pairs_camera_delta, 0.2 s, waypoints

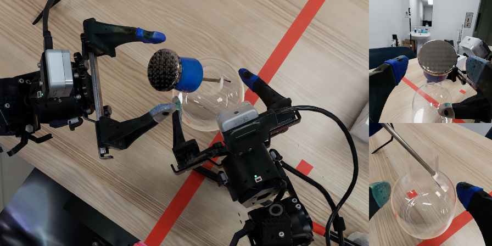R 32 -45 750, -39 -83 39, 92 -39 7, 83. L -22 -56 658, 94 -20 -26, 15 96 -22, 75. Camera 818, 0 -17 -99

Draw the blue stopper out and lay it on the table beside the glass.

R: position x=+0 y=+2 z=+2 rotation rx=-0.1 ry=+0.0 rz=+0.1 grip=-41 | L: position x=+9 y=+0 z=+2 rotation rx=-0.3 ry=+1.1 rz=-0.3 grip=+1
